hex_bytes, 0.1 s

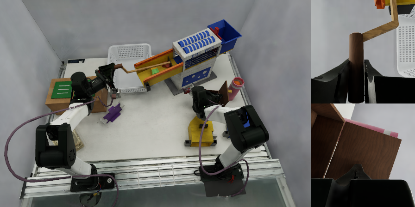R 334 824 536, 60 36 72, 18 -93 32, 0. L -208 661 592, 74 3 67, -4 100 1, 20. Camera 932, -1 86 51, 100 1 0

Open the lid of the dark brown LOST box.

7EB80480A807800808FFF800800800800800800FFF
